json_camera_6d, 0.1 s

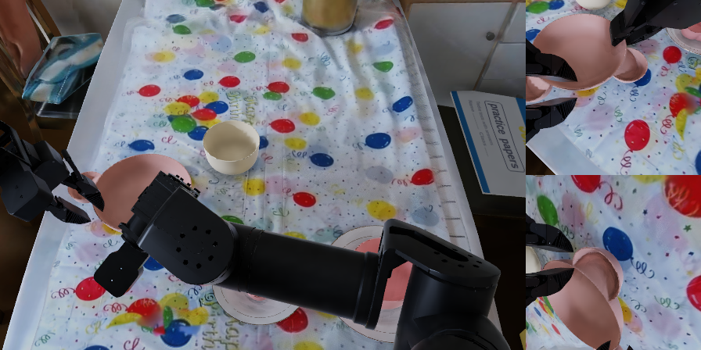R -143 68 814, -4 10 99, -80 -60 3, 23. L -291 57 796, 38 50 78, -74 66 -6, 23. Camera 699, 0 -64 -77
{"right": {"position": [-0.143, 0.068, 0.814], "rotation": [-0.602, 0.792, -0.101, -0.798, -0.603, 0.026], "gripper": 0.023}, "left": {"position": [-0.291, 0.057, 0.796], "rotation": [0.549, 0.556, -0.624, -0.744, 0.665, -0.062], "gripper": 0.023}}

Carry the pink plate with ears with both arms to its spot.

{"right": {"position": [-0.143, 0.068, 0.814], "rotation": [-0.601, 0.792, -0.102, -0.798, -0.602, 0.026], "gripper": 0.024}, "left": {"position": [-0.289, 0.060, 0.799], "rotation": [0.548, 0.555, -0.626, -0.745, 0.664, -0.064], "gripper": 0.024}}
